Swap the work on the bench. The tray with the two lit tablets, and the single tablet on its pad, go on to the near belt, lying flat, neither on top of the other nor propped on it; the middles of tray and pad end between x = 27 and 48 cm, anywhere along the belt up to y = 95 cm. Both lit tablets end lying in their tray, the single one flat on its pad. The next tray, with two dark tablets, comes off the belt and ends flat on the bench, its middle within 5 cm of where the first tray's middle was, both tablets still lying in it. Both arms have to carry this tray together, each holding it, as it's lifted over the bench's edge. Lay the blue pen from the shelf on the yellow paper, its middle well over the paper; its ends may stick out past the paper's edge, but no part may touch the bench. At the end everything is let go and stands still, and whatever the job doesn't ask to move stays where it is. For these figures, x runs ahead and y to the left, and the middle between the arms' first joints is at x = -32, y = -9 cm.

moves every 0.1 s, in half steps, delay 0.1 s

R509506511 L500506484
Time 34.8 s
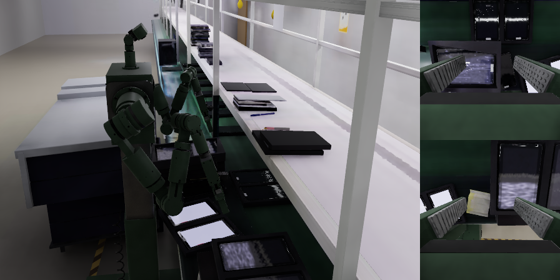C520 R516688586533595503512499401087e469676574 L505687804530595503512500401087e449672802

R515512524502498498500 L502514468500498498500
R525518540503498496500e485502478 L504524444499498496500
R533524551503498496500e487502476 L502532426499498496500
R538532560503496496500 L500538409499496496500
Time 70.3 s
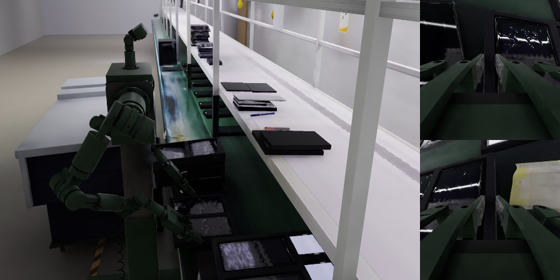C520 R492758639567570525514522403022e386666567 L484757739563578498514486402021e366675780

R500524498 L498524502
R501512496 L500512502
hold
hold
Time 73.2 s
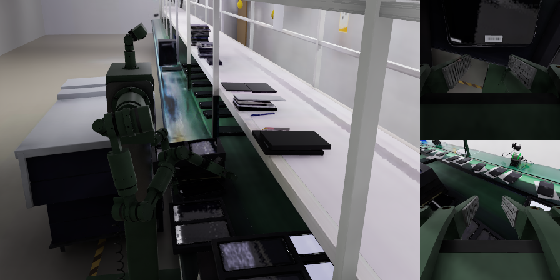C520 R530696685559555560571501429048e447681575 L455762764513599506538501408072e369676776

R524398564510484489500
R520398561507486493500e606468525
R514394556507490493500e609460531
R513390550507494491500
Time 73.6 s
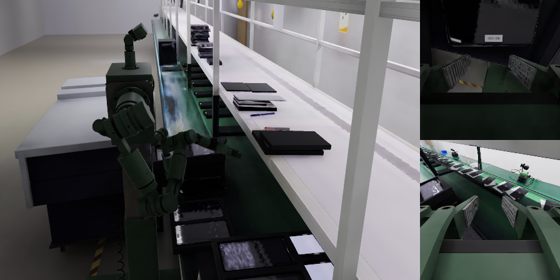C520 R534674699555548569578500437048e468676582 L454762764513599506538501407072e369676776

R507388549507498493500
R504386545505502495500e567454572
R504390547505504497500e564446577
R506396545505506495500
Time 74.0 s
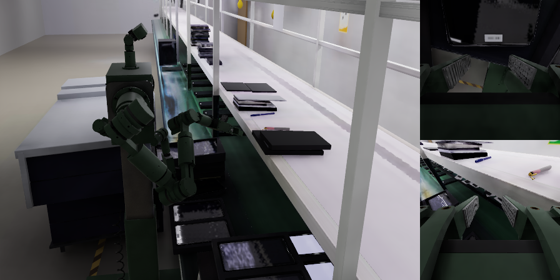C520 R535651708557543570577499437048e482666597 L454762764513599506538501407072e369676776

R518418561505508497500
R530440577504510499500
R538468578502512498500
R542490578502512498500
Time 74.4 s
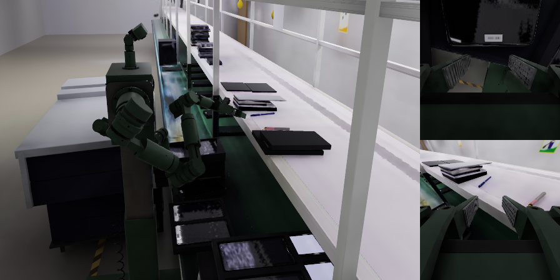C520 R541638721563541566573499431048e487657612 L454762764513599506538501407072e369676776

R544502579500512500500
R544506577500512500500
R546504577500512500500
R544506575500512500500
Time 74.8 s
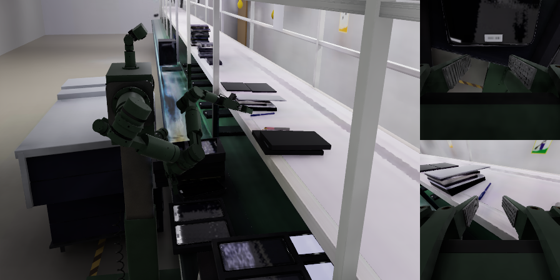C520 R552639740569540560565500424048e486646628 L454762764513599506538501407072e369676776

R541504572500512500500
R541504570500512500500
R529500550500508500500
R518500533
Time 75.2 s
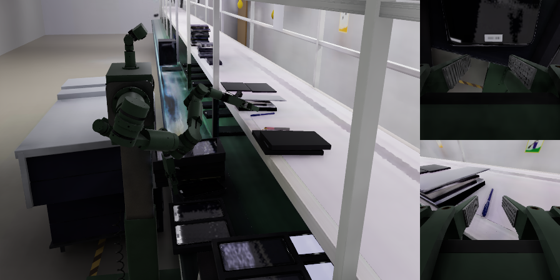C520 R560640753574540554559500419048e484636639 L454762764513599506538501407072e369676776

R508500515
hold
hold
hold
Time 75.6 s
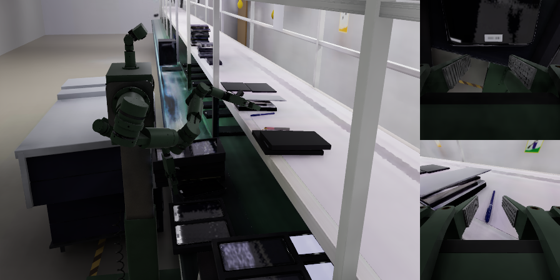C520 R561640757574540554559500419048e482633642 L454762764513599506538501407072e370676776

R511510508503504496489 L502514500
R520520515505506493489 L504530501
R524530515505508493487 L508534503
R526538516505508495500 L512532504
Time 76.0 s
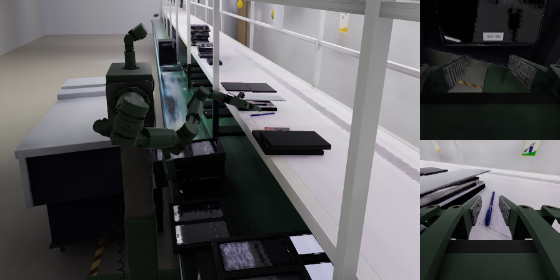C520 R564643759577536552556500417034e481633643 L455766764513599506537501407072e370677776

R515532510 L512524504
R506522503 L510520501
R502512500500500498484 L506510501
R500502500500500498484
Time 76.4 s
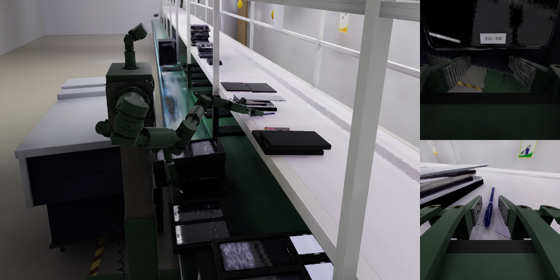C520 R567649761579534551554500416030e479632645 L457771764513599506537501407072e372678777

R500502500500500500491
hold
hold
hold
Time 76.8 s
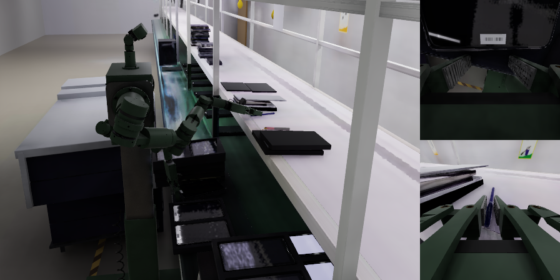C520 R567649761579533551554500416014e479632644 L457771764513599506537501407072e373678777

R500500500500500500487
R500500500500500500486
R500502500500500500492
R500500500500500500492
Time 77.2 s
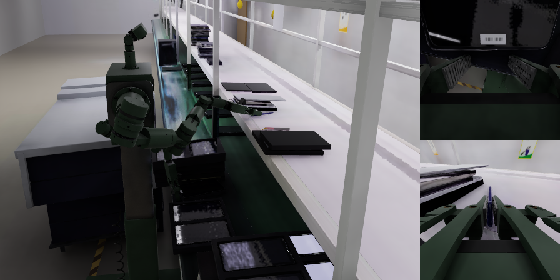C520 R567649761579533551554500416009e479632644 L457771764513599506538501407072e373678777

R500500500500500500492
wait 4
R497482495 L515498506
R495466491 L529496512500502500500
R487460478500498500492 L546494516500510500500
R479458465500494500492 L558492522500516500500
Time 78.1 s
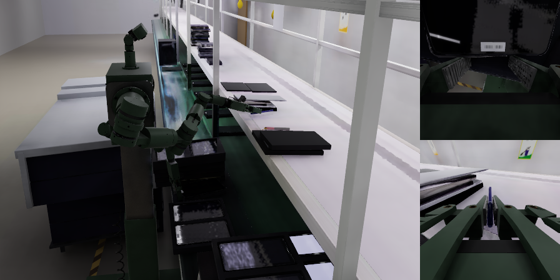C520 R565643758579533551554500416009e482634640 L462771766512599505535501406073e378680779

R473476446500490500492 L567492523500516498500
R467494433500486500492 L568492521500516498500
R459500418500484500492 L568492521500516498500
R453500403500482500492 L570492520500516498500
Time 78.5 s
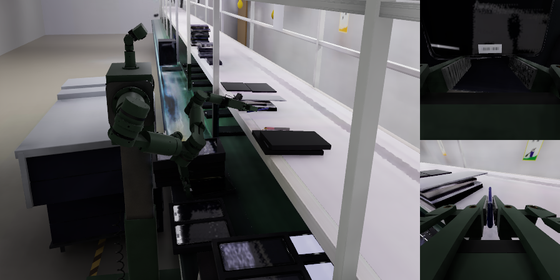C520 R557640744574533559563499422009e489644626 L476769771513599503523500403073e391684784

R451500398500482500492e499574405 L571492516502516500500
R451500398500482500492e490566408 L571490514502516500500
R449502400500480502492 L571490512500510498500
R449500398500480500492 L569492509
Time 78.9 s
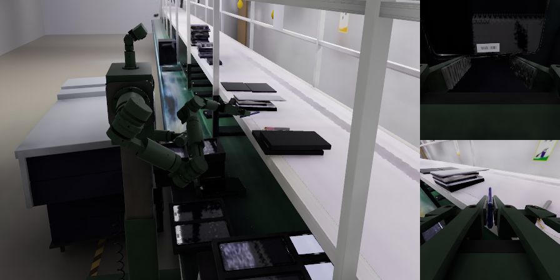C520 R547639724565534568573499431009e490656607 L489768773513599503514501401073e404686788

R449498398500482500492 L569490509
R451500398500482500492 L571490510
R455516403500486498492 L566490507
R461536404500490500492 L560490506
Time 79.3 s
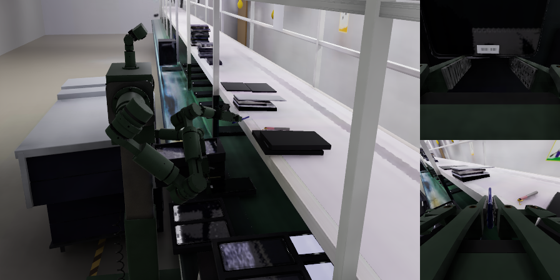C520 R535640700554533578582499443009e485664580 L505766775513599503513501401073e419685789

R469562417 L546492506
R479582429498502500492 L532494504
R484598439498506500492 L510498501
R486606444498508502492e399510410 L494500499
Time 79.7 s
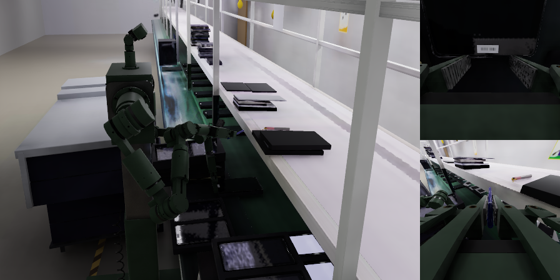C520 R529656684553532578583499444009e467670558 L511765776514599503513501401073e425684789

R486608444498510502492e399500415 L492506499
R486608442498510500492 L496510499
R482606437500514502492 L512506502
R481602433500516502492 L526500504
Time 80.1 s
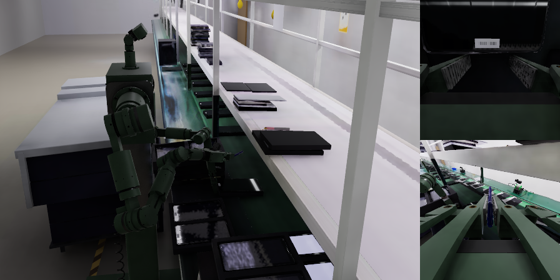C520 R527675673559532574579499438009e445672545 L511766776514599503513501401073e426684789

R477600432500518502492 L542494504
R477596430500522502492 L554494505
R476594426500526502492 L561494508501500496500
R474592422500528502492 L563494509501500494500
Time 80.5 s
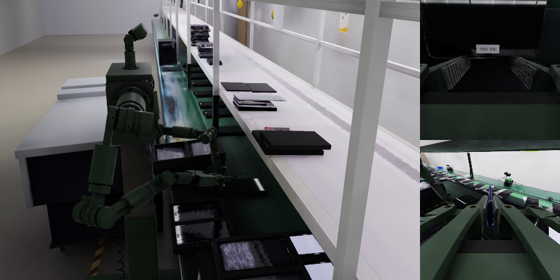C520 R522697656571531563566498425009e407668552 L522766778515599503514501401073e435681789

R472592422500530502492 L563494509501500492500
R474590422502530502492 L563494509501500490500
R475590420502530502492e410450673 L555494508501500490500
R475586420500530502492 L550494507501500492500
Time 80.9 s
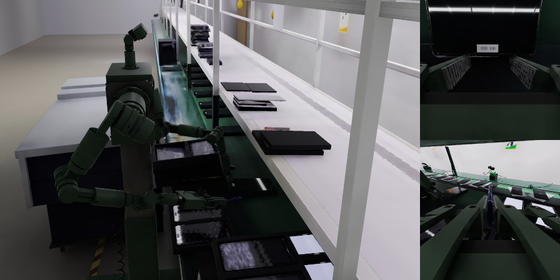C520 R517716639583531546549498413009e379661580 L535765779521598503514501401073e442678790

R476586424502528502492 L536496505
R479584431502526500492 L526496502501500496500
R484582439500522500492e527508582 L503490492
R485582446500518500492e536520559 L482484483
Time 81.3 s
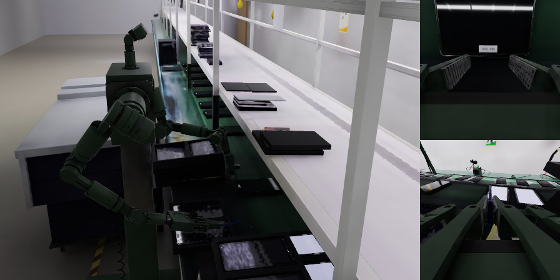C520 R512733625590531531533499406009e376657602 L540764780524597504514501401073e445676790

R488582452502514500492 L474478466
R492580456500510500492 L474470454
R493578461500508498492 L483468447
R495576465500508498492 L489466444
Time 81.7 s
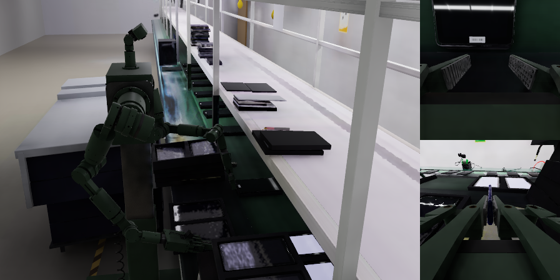C520 R509753613593530522523499403009e386665611 L535757771524597504514501401073e442678786

R500564474 L494474459
R502554484500504500492 L496484473
R501538492 L498494486
R504524499 L501500496
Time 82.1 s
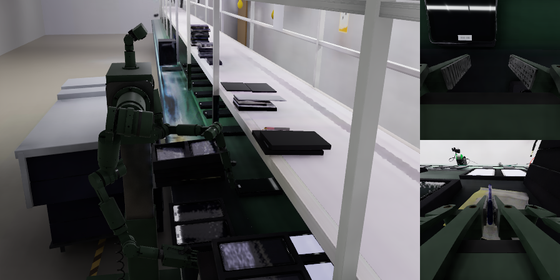C520 R508764609594530519520499402009e397671614 L534753765524597504514501401073e442678782

R502512500
R504500499
R502498500
hold
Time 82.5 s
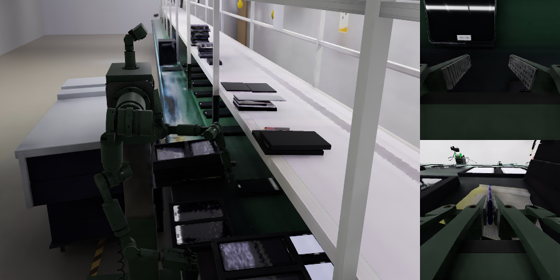C520 R509766609594530519520499402009e401673616 L534753764524597504514501401073e442678782

hold
hold
R500500500500500500526
R500500500500500500526
R500500500500500500522
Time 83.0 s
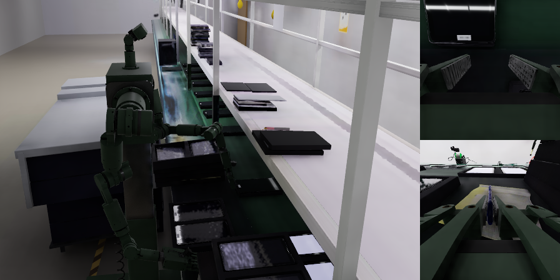C520 R509766609594530519520499402019e401673616 L534753764524597504514501401073e442678782

R500500500500500500506
hold
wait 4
R500486500
R502472500
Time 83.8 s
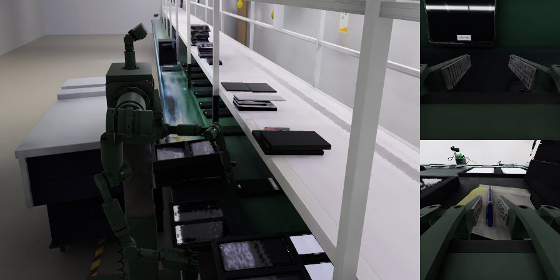C520 R509766609594530519520499402033e400672616 L534753764524597504514501401073e442678782

R508456499
R514444498
R525448497
R531452494
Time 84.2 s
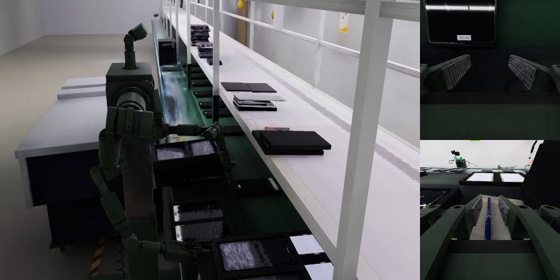C520 R512754608594530519520499402033e396668620 L534753764524597504514501401073e442678782

R525464495
R516478498
R508488499
hold
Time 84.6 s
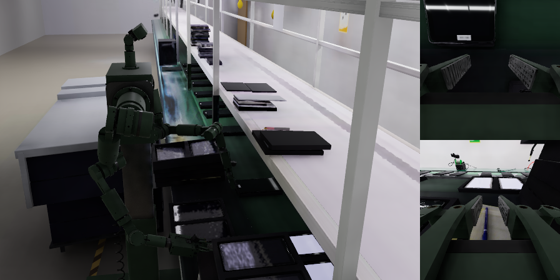C520 R516749608594530519520499402033e395666622 L534753764524597504514501401073e442678782

hold
hold
hold
hold
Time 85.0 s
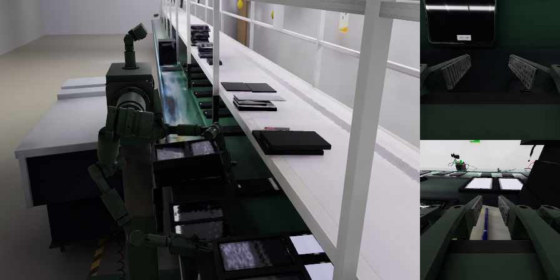C520 R516749608594530519520499402033e395666622 L534753764524597504514501401073e442678782

hold
hold
hold
hold
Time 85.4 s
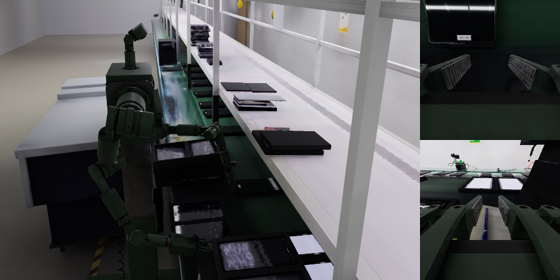C520 R516749608594530519520499402033e395666622 L534753764524597504514501401073e442678782

hold
hold
hold
hold
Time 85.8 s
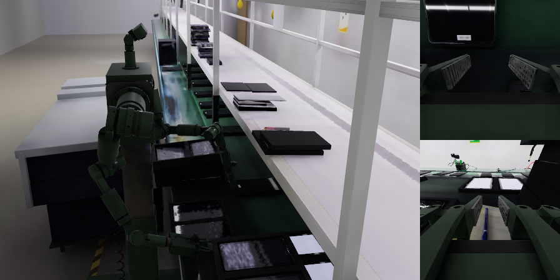C520 R516749608594530519520499402033e395666622 L534753764524597504514501401073e442678782

done
